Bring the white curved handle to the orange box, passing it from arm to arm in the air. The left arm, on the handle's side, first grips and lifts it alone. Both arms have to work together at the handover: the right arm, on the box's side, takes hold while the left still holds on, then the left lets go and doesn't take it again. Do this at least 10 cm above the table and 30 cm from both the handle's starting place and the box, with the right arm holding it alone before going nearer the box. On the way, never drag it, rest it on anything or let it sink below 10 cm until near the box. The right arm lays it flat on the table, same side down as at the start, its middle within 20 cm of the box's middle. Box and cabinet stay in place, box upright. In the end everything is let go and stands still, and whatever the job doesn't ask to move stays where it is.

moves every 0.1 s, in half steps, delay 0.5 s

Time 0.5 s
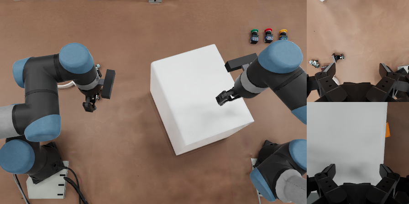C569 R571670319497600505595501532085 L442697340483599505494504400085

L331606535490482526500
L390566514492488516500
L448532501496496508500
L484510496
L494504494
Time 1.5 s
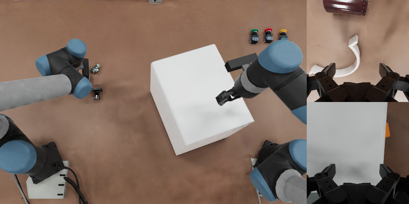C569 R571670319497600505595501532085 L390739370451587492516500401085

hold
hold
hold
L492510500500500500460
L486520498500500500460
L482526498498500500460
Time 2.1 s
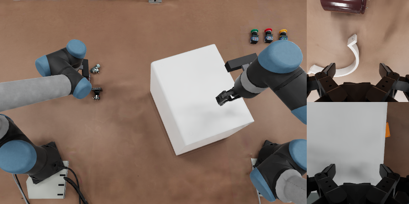C569 R571670319497600505595501532085 L389739369451587492516500401085

L482524498498500500467
L480526498500500500482
L486520498500500500492
L488518498
L490516498
L494514498500500500464
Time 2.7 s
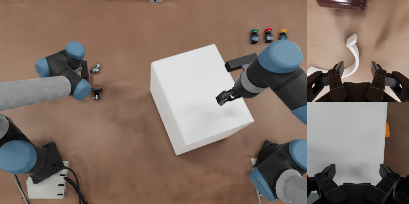C569 R571670319497600505595501532085 L387743369451587491516499401045

L498506500500500500464
L500500500500500500464
L500500500500500500480
L500500502500500500491
L502500502500500500491
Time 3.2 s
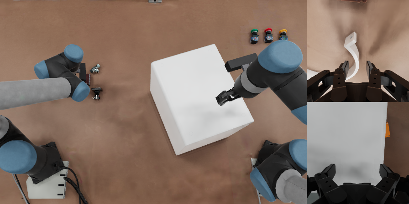C569 R571670319497600505595501532085 L384747369451587491516499401036

L502488502500500500491
L502476500
L502466502
L502464502
L502464502
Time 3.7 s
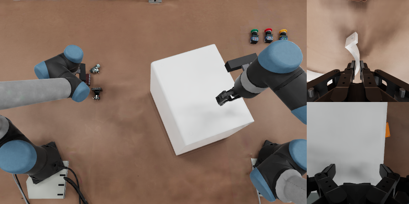C569 R571670319497600505595501532085 L384747369451586491516499401010

L502468502
L504468504
L504466504
L504464504
L502464502
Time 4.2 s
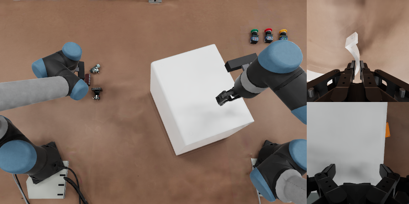C569 R571670319497600505595501532085 L383740368450586491516499401010

L502464502
L502466502
L504478504
L504488504
L504496504
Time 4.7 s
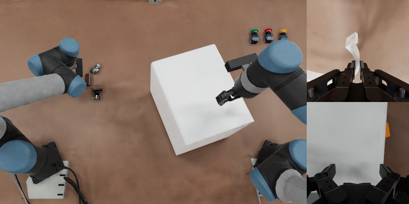C569 R571670319497600505595501532085 L384734368450586491516499401010

L502496502
L502496502
L502496502
hold
hold
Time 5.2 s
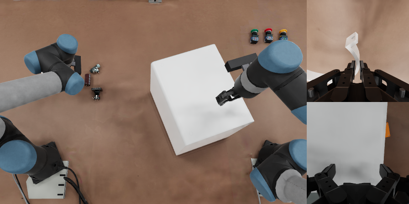C569 R571670319497600505595501532085 L384729368450586491516499401010

hold
L514492506500506498491
L550466515500524498491
L600430526500548496491
L650392527500572496491
L684362515500590494491
L704338491500602496491
L707324463500606498491
L693322439502606500491
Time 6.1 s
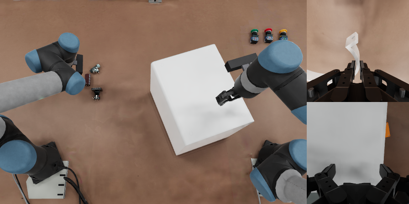C569 R571670319497600505595501532085 L395721372451587501497499400010

L665330423502598502491
L631350420504586502491
L595382430504566502491
L555426453504542502491
L522468478502518502491
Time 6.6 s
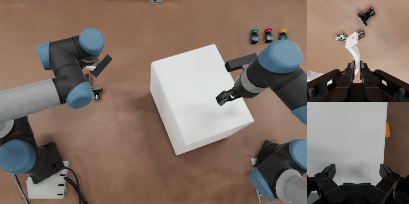C569 R571670319497600505595501532085 L440684366468588535426500433010

L506492494
hold
hold
hold
hold
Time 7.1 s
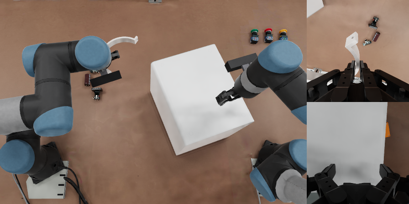C569 R571670319497600505595501532085 L456664354483587547406500466010

R494496504500498500500
R480484516500490502500
R457468535500480504500
R431452553500468508500
R407442570502460510500
R387436584502452512500
R370434596504444514500
R354438604506440514500
R344446609508436516500
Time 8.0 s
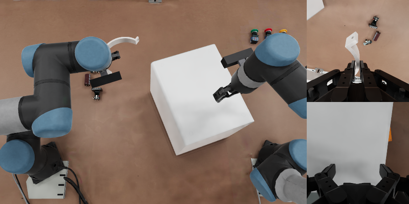C569 R562664326494600504589504545085 L456664354483587547406500466010

R336460611508434516500
R332472609510432518500
R332486603512434518500
R338498595512438516500
R349508583512442516500
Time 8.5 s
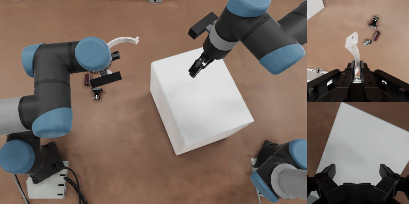C569 R531651349482598502560510579085 L456664354483587547406500466010

R363516572512448514500
R381520560512454514500
R401522546510462512500
R425518533508470510500
R454512517506482506500
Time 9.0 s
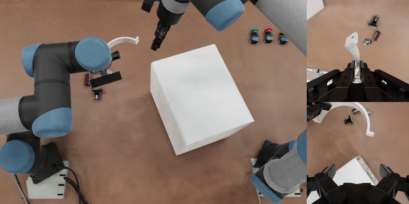C569 R498649370470595498518507598085 L456664354483587547406500466010

R478504508504492502500
R492500500
R496498500
hold
hold
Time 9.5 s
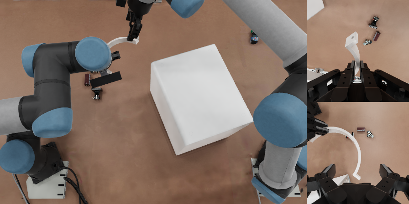C569 R478653380463593496489500599085 L456664354483587547406500466010

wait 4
R490522500
R474560498500500498500
R468576497
R478550498
R494516498
hold
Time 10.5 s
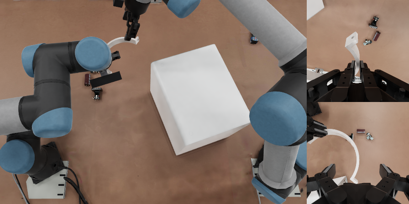C569 R477654380462593496488500599085 L456664354483587547406500466010

hold
hold
R500500500500500498460
R500500500500500498460
R500500500500500500460
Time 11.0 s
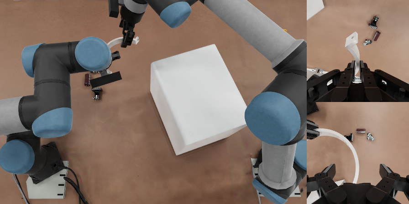C569 R473663380463593496488500599085 L456664354483587547406500466010

R502500500500500500460
R500498500500500500460
R500496500500500500460
R500500500500500500465
R500500500500500500481
R500500500500500500491
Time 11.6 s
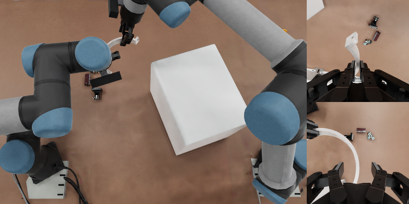C569 R473663380464593496488500599040 L456664354483587547406500466010

R500500502500500500491
R500498502500500500491
R500500500
hold
hold
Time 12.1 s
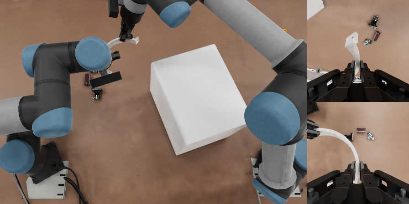C569 R473663380464593496488500599009 L456664354483587547406500466010

L500500500500500500536
L500498500500500500536
L500496498500500500536
L500496498500500500525
L500498498500500500513
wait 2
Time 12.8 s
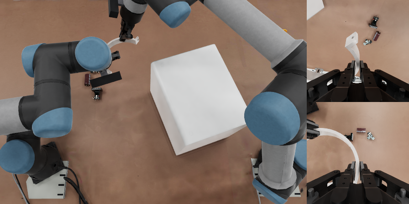C569 R473663380464593496488500599009 L456664354483587547406499466020

hold
L504484492
L514450474
L525410452
L527386438
L519390438
L509422456
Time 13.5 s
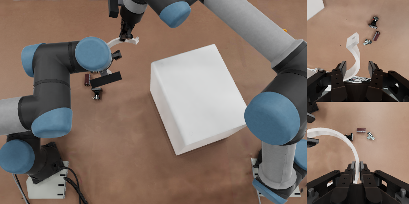C569 R473663380464593496488500599009 L457661353483587547406499466045

L504466478
L502494494
hold
hold
hold
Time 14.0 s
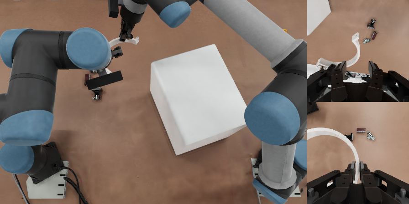C569 R473663380464593496488500599009 L461641342483587547406500466045

R508498506
R528496516502498498491
R561494535502496496491
R595492550502492496491
R627490560502490494491
R653488563504488494491
R677486561504486492491
R695488553502484494491
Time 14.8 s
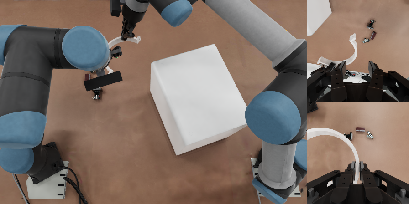C569 R479663384465594496487499599009 L461640341483587547406500466045

R707490541500484494491
R714492528498482496491
R714494512498482496491
R710496494498480498491
R702500477498482500491
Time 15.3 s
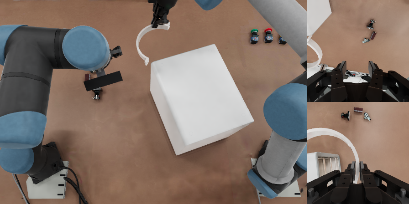C569 R512661397470595495478498597009 L461640341483587547406500466045

R689502463498482502491
R671506453496482504491
R653508443496482504491
R633510440498484506491
R611510440498486506491
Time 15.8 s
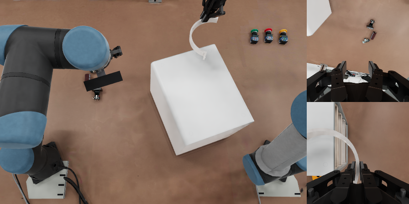C569 R564660398473596489463500593009 L461640341483587547406500466045

R589510443498488506491
R569508451498490506491
R549508461500494504491
R530504475
R512502486
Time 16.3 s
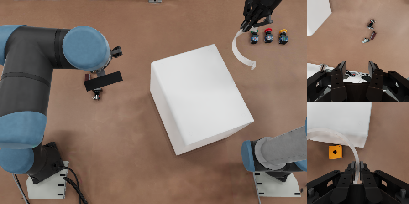C569 R594662388471594484452500588009 L461640341483587547406500466045

R504500494
hold
hold
hold
hold
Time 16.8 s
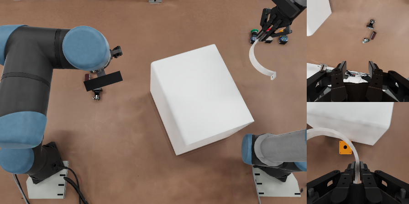C569 R604664380469593482449499586009 L461640341483587547406500466045

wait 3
R502514504500496500491
R510552510502486500491
R518608516502472500491
R526660516502460498491
R530696507502450498491
R530718489502444498491
R529724466502440500491
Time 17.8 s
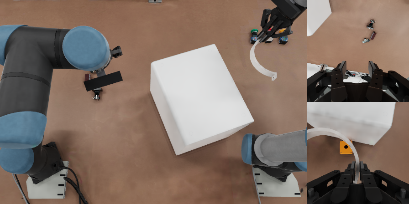C569 R605667381469593481446499584009 L461640341483587547406500466045

R525714444500440500491
R523690430498442502491
R517656426496450502491
R513618436496462502491
R507572456498476502491
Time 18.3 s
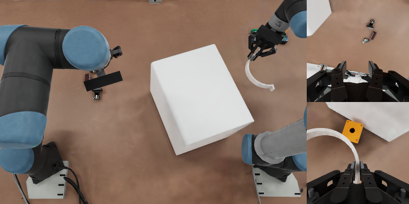C569 R612710380480594473418499557009 L461640341483587547406500466045

R502532480500488502491
R500508496
hold
hold
hold
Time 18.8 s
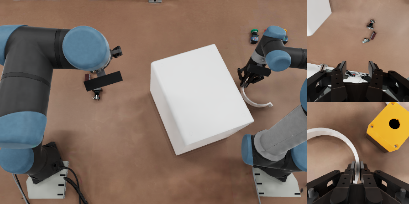C569 R616743365489593465403498525009 L461640341483587547406500466045

R500500500500500500536
R500500500500500500536
R500500500500500500536
R500500500500500500526
R498500500500500500514
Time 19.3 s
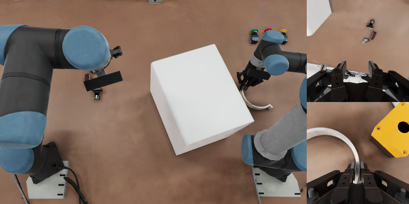C569 R616744365490593466403498523009 L461640341483587547406500466045

hold
hold
hold
R500486502
R502450506
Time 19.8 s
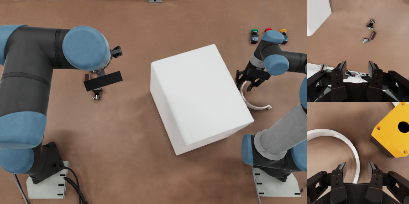C569 R616744365490593466403498523045 L461640341483587547406500466045

R502404508
R502374504
R500376498
R500410494
R500456496
R500486500
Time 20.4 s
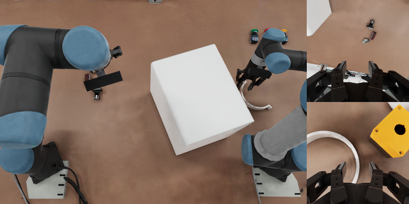C569 R616734365490593465403498523045 L461640341483587547406500466045

hold
hold
hold
hold
hold
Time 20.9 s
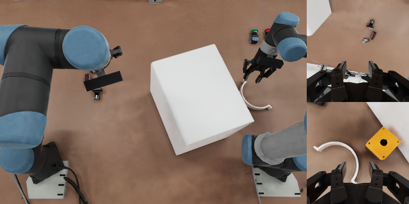C569 R616719364490593465403498523045 L461640341483587547406500466045

hold
hold
hold
hold
hold
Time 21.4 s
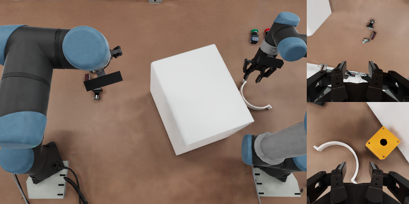C569 R616719365490593465403498523045 L461640341483587547406500466045

hold
hold
hold
hold
hold
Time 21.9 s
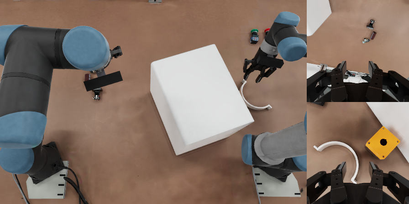C569 R616719365490593465403498523045 L461640341483587547406500466045

done
